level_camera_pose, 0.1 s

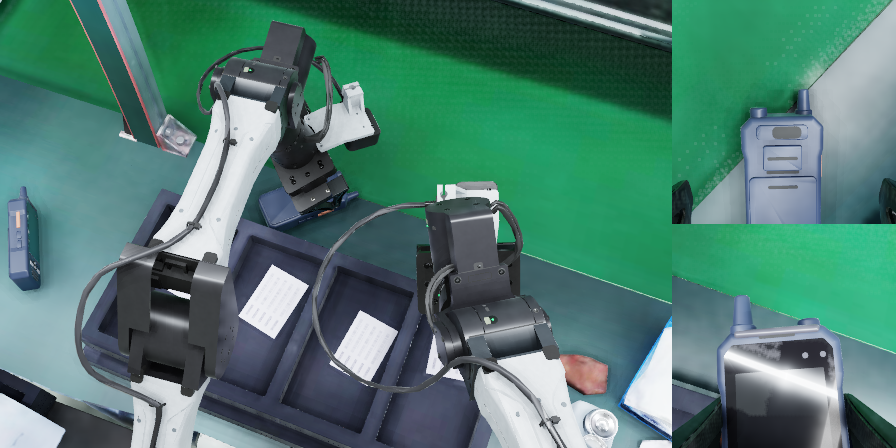R 144 786 314, 13 78 61, 99 -14 -3, 55. L -23 873 469, 30 95 11, 40 -2 -92, 91. Camera 949, 0 91 41, 100 0 0
R536697328513578561599486497055 L494718367530595511540498408091

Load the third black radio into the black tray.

R539694321535567565591491460034 L494718367530595511540498408092
